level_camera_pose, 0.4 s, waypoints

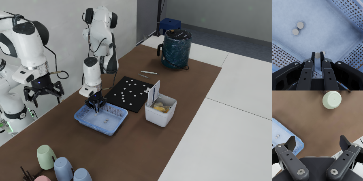R -374 622 689, 0 100 0, -95 0 -30, 88. L -224 889 938, 0 100 1, -98 0 -22, 13. Camera 943, 1 62 79, 100 -1 0
R406655422500600500405500470088 L444722484500600501402500478013

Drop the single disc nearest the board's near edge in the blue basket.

L444722484500600500402500478004
